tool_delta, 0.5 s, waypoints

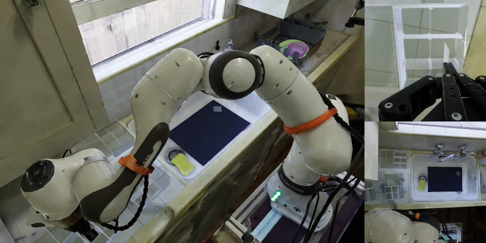R -289 754 244, 0 100 0, 81 0 -59, 1. Camera 868, 0 73 69, 100 0 0

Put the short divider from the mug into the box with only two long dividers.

R500482503503500498499
